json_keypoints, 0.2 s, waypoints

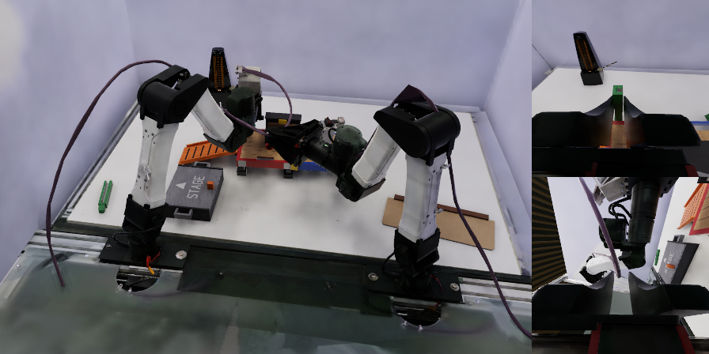R 238 39 207, 47 86 17, 8 15 -98, 28. L 487 134 150, 100 5 3, 5 -100 1, 16. Camera -714 -79 863, 77 11 -63, 14 -99 0
{"right": {"points": [181.2, -64.8, 185.8, 236.0, 35.1, 230.5, 239.9, 42.6, 183.0]}, "left": {"points": [367.5, 127.3, 146.4, 488.2, 115.8, 149.8, 486.3, 151.6, 149.6]}}

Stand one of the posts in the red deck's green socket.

{"right": {"points": [181.4, -64.5, 185.8, 236.1, 35.3, 231.1, 240.3, 42.9, 182.8]}, "left": {"points": [368.7, 127.3, 152.8, 489.0, 124.1, 155.8, 487.9, 144.0, 155.7]}}
